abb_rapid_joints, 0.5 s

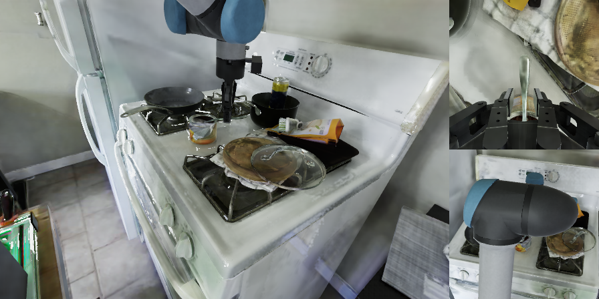R joints -180 -65 100 -125 -90 40, 602 134 91, 0 0 -100, -64 -77 0, 28. Camera 256 -346 350, 49 68 -54, 83 -55 5
MoveAbsJ [-180.0,-65.0,99.9,-125.2,-89.8,40.0], vmax, fine, tool0;
g_MoveTo 27.8;

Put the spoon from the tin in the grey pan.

MoveAbsJ [-180.0,-64.9,100.1,-125.3,-90.0,40.1], vmax, fine, tool0;
g_MoveTo 0.0;
